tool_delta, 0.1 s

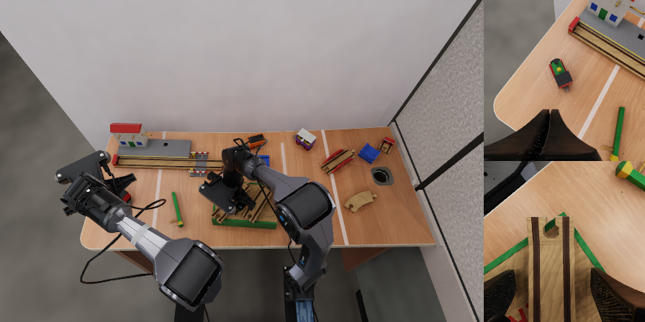R -41 850 343, -16 97 -20, -79 -1 61, 68. L -348 702 311, -26 88 39, 83 0 56, 1. Camera 921, 0 86 50, 100 0 0

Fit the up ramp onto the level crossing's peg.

R500500500500500500460 L500500500500500500501
